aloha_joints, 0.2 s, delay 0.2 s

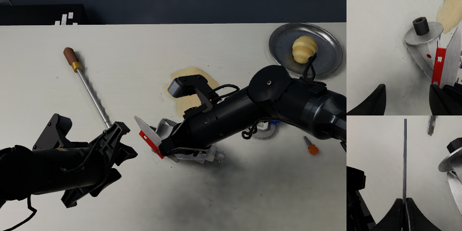R joints 39 108 -69 59 53 -41, 285 30 137, -6 71 -70, 52 -58 -63, 3. L joints -16 75 -39 -37 31 -39, 253 111 141, 35 -47 -81, 55 -60 59, 45. Camera 66 22 640, 49 -1 -87, -1 -100 0
[-0.285, 1.317, -0.689, -0.643, 0.536, -0.679, 0.45, 0.674, 1.883, -1.206, 1.034, 0.917, -0.712, 0.03]

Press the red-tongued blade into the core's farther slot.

[-0.240, 1.618, -0.842, -0.757, 0.458, -0.783, 0.47, 0.628, 1.876, -1.420, 0.445, 1.010, -0.503, 0.00]
